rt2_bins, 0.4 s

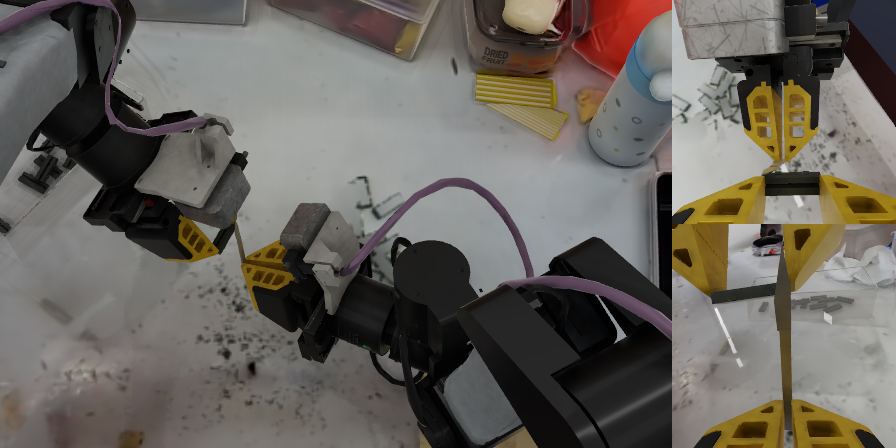R 289 27 77, 44 87 -21, 87 -47 -12, 4. L 301 60 141, -33 -62 -71, -89 45 2, 27. Camera -2 0 866, 39 -5 -92, -3 -100 4

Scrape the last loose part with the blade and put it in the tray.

0 129 127 128 105 86 139 255 128 128 128 128 128 128 255
